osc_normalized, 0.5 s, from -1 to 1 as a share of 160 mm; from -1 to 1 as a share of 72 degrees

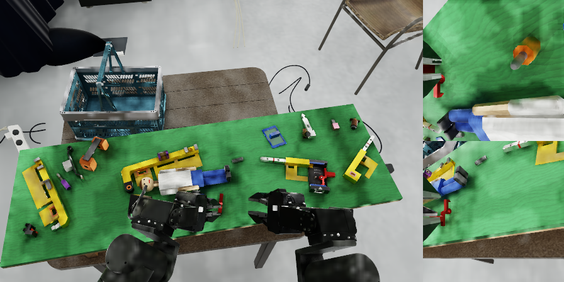R 407 -111 234, 51 39 -77, -86 23 -46, 23. L 440 -17 174, 25 -58 -78, 85 -25 46, 10. Camera 143 37 937, 54 -9 -84, -17 -99 0

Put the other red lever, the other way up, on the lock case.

[0.000, 0.000, 0.000, 0.000, 0.000, 0.000, 0.55, -0.008, -0.012, 0.117, 0.211, -0.223, -0.156, 1.00]
